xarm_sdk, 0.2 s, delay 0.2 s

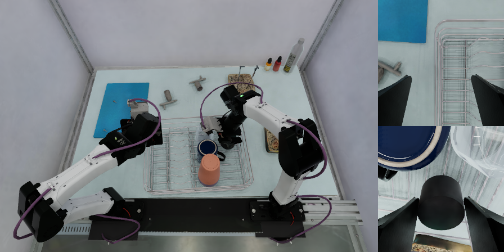R 276 -128 83, -12 38 -92, 97 25 -2, 63. L 251 190 167, 76 6 -64, 7 -100 -1, 86. Camera -177 1 952, 51 3 -86, 1 -100 -3
right.set_servo_cartesian([276.1, -127.6, 83.3, -178.6, -23.7, 104.1])
right.set_gripper_position(626)
left.set_servo_cartesian([251.2, 190.3, 167.3, -179.1, -49.9, 3.4])
left.set_gripper_position(850)

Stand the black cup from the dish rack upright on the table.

right.set_servo_cartesian([278.9, -124.9, 199.5, -179.9, -24.8, 103.9])
right.set_gripper_position(477)
left.set_servo_cartesian([251.3, 190.4, 167.3, -179.0, -49.9, 3.4])
